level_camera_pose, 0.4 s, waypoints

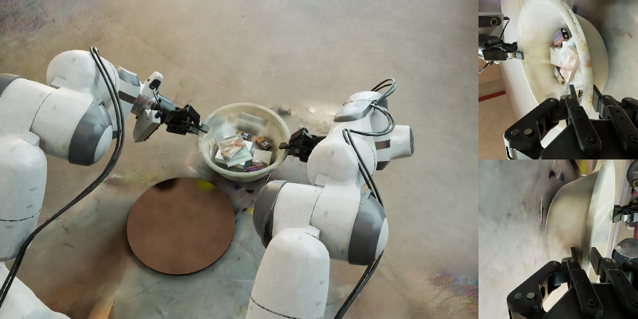R 131 1055 777, -83 48 29, -46 -87 16, 24. L -106 1055 842, 83 55 -10, -53 83 16, 25. Camera 1145, 0 82 57, 100 0 0
R533764444417548529454413516024 L473764461583555490447583516025

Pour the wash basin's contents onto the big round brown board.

R532764445419550530452413514000 L473764461582557491445582517000
